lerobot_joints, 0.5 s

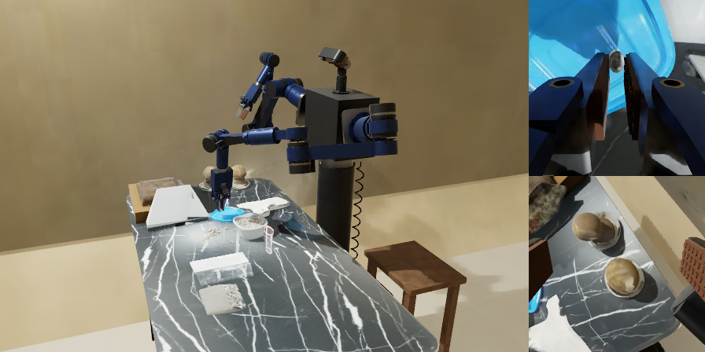R joints -86 72 149 -99 147 46, 233 -503 325, 55 1 -83, -51 -78 -35, 74. L joints -2 104 -25 72 -69 29, 451 -76 51, 1 -18 -98, 98 17 -2, 9. Camera 894 1678 847, -32 -88 -34, -94 34 0
{"right_j1.pos": -85.8, "right_j2.pos": 72.1, "right_j3.pos": 148.6, "right_j4.pos": -98.7, "right_j5.pos": 146.9, "right_j6.pos": 45.7, "right_grip.pos": 99, "left_j1.pos": -1.9, "left_j2.pos": 103.9, "left_j3.pos": -25.2, "left_j4.pos": 71.9, "left_j5.pos": -68.7, "left_j6.pos": 29.4, "left_grip.pos": 12}

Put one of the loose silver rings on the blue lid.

{"right_j1.pos": -85.8, "right_j2.pos": 72.1, "right_j3.pos": 148.6, "right_j4.pos": -98.7, "right_j5.pos": 146.9, "right_j6.pos": 45.7, "right_grip.pos": 99, "left_j1.pos": -1.9, "left_j2.pos": 112.6, "left_j3.pos": -13.4, "left_j4.pos": 70.8, "left_j5.pos": -69.7, "left_j6.pos": 32.9, "left_grip.pos": 9}
